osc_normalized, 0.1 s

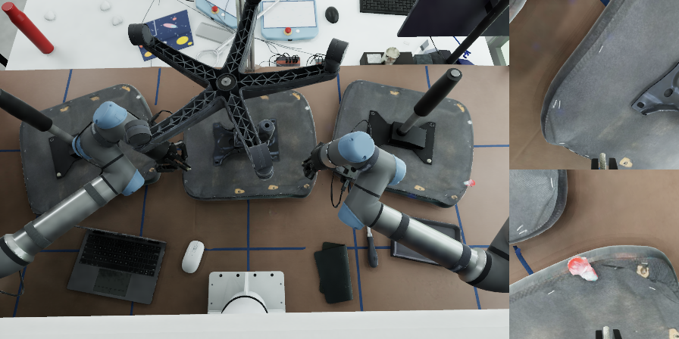R 472 -213 153, 19 24 -95, -88 46 -6, 12. L 468 204 166, -18 -50 -85, 63 -72 29, 13. Camera 124 -29 1131, 32 0 -95, -2 -100 0

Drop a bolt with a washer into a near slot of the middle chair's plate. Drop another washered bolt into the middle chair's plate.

[0.047, 0.081, -0.037, 0.059, -0.014, -0.012, 1.00, 0.041, -0.080, -0.053, 0.040, 0.066, 0.083, 1.00]
